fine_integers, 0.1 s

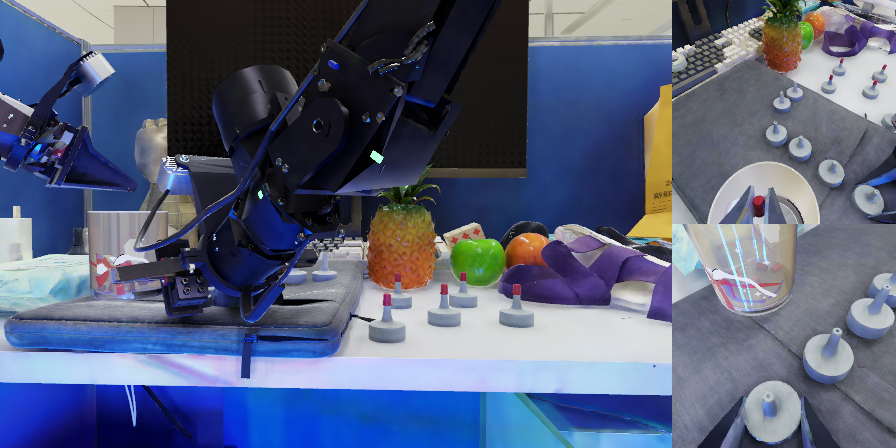R 407 110 33, 66 56 -49, 65 -76 -1, 32. L 484 203 142, 53 -74 -41, -81 -59 2, 8. Camera -25 -14 116, 100 -1 -3, -1 -100 0
40708,10975,3257,-23010,-8352,-13321,3170,48361,20312,14193,20422,-10174,13090,843

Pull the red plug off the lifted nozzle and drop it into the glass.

40962,10400,2874,-23284,-8161,-13408,0,48267,20323,13912,20521,-10138,13004,0
